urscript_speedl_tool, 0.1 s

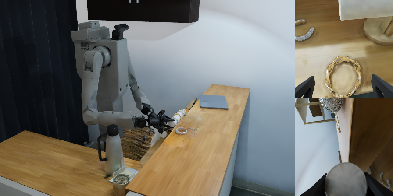R 164 750 1562, 98 14 14, -16 98 9, 49. L 136 909 1823, 71 54 -45, -54 0 -84, 78. Base. Head 0 40. Camera 960, 0 34 94, 100 0 0

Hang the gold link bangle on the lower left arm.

speedl(in_tool([0.000, 0.000, 0.000, 0.00, 0.00, 0.00]), a=5) # right
rq_move(129) # right
speedl(in_tool([-0.073, -0.003, 0.085, 0.01, -0.08, -0.01]), a=5) # left
rq_move(2) # left
set_base([0.000, 0.000, 0.00])
set_head([0.00, 0.00])
